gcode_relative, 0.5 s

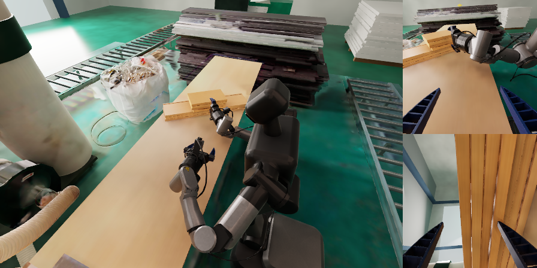R 453 -467 112, 59 -80 -7, -4 6 -100, 92. L 319 3 160, 0 -97 -24, -100 0 0, 102. Camera 67 671 922, 27 -68 -68, -93 -37 0

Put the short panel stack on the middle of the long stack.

T1 G91 G1 X5.0 Y-5.9 Z-0.3 A0.0 B0.0 C0.0 S91.9
T2 G91 G1 X0.0 Y0.0 Z0.0 A0.0 B0.0 C0.0 S102.2
